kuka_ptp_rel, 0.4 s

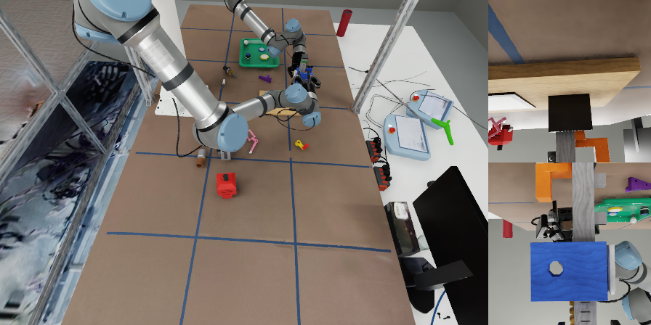R joints 49 -45 64 -142 236 38, 643 -37 246, -4 100 0, -100 -4 -1, 43. L joints -48 -141 -49 -27 -231 -24, 659 93 104, 3 -95 -32, 100 0 7, 35. Camera 410 -1103 1005, -3 57 -82, 100 6 1

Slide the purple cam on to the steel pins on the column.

R: GRIP(43.0)
L: PTP_REL {A1 0.07, A2 -2.45, A3 -5.68, A4 33.23, A5 6.32, A6 25.60}
L: GRIP(35.1)
